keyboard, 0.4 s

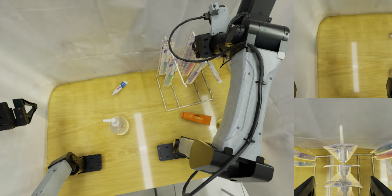R 191 409 333, -15 77 61, 97 1 23, 60. L -384 396 99, -10 86 49, 99 2 16, 98. Camera 723, -1 95 32, 100 1 0

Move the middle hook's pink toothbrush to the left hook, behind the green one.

R> x1
